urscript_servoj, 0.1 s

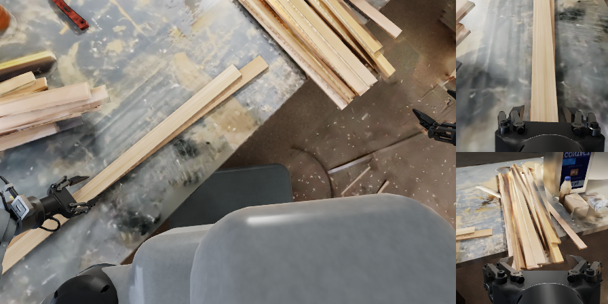R joints 42 -55 -65 124 55 -34 -51, 292 -451 249, 75 30 -59, 37 -93 -1, 89. L joints 147 -33 -84 -117 -25 7 46, 207 373 21, 33 -47 -82, -83 -56 0, 66. Camera 119 12 973, 15 -2 -99, -11 -99 0
servoj([0.7265, -0.9651, -1.1359, 2.1715, 0.9652, -0.5891, -0.8914]) # right
rq_move(0) # right
servoj([2.5708, -0.5806, -1.4590, -2.0478, -0.4316, 0.1246, 0.7950]) # left
rq_move(67) # left

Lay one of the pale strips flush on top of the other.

rq_move(81) # left
